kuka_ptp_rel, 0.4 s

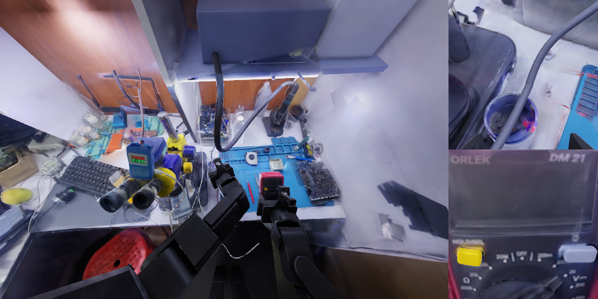R joints 29 15 31 -113 -3 -32 27, 343 -142 116, 79 2 -62, 3 -100 -1, 75. L joints 2 8 -40 70 32 68 9, 482 72 42, 75 43 -50, 50 -86 2, 52. Torso joints 0. Base. Camera 219 22 654, 51 2 -86, 3 -100 0

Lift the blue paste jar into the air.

R: GRIP(34.8)
L: PTP_REL {A1 2.10, A2 -1.74, A3 -1.39, A4 -0.84, A5 3.64, A6 0.10, A7 0.08}
L: GRIP(43.0)
